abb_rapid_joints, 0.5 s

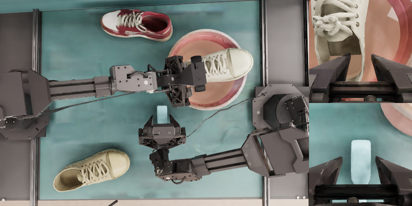R joints 22 35 1 -45 79 129, -22 -37 50, 74 3 -67, 3 -100 -1, 56. L joints 9 29 -8 2 30 -1, 99 -128 105, 10 -62 -78, -99 -15 0, 33. Camera 4 -9 854, 3 0 -100, 0 -100 0
T_ROB_R: MoveAbsJ [21.9,34.6,0.8,-44.5,79.4,129.0], vmax, fine, tool0;
T_ROB_R: g_MoveTo 55.9;
T_ROB_L: MoveAbsJ [8.6,28.6,-7.7,1.6,29.9,-0.6], vmax, fine, tool0;
T_ROB_L: g_MoveTo 33.4;

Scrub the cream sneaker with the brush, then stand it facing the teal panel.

T_ROB_R: MoveAbsJ [21.8,35.9,1.7,-44.9,78.4,130.8], vmax, fine, tool0;
T_ROB_R: g_MoveTo 56.1;
T_ROB_L: MoveAbsJ [8.6,33.2,-11.5,1.7,29.4,-1.1], vmax, fine, tool0;
T_ROB_L: g_MoveTo 32.6;
